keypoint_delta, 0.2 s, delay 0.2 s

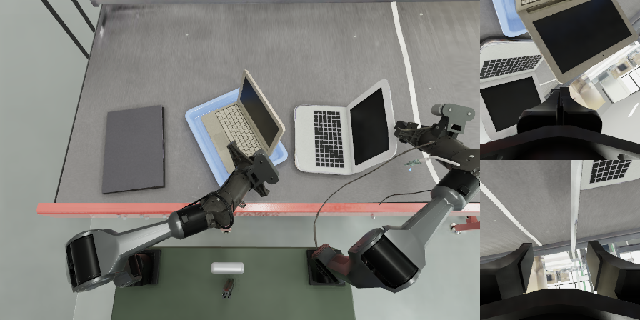R 462 648 323, 2 67 74, -98 -14 15, 60. L 50 670 255, 44 49 75, -54 -53 66, 0. Camera 897, -1 94 34, 100 1 0

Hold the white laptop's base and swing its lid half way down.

R500501500489504500498502497 L498497501500498502500498502
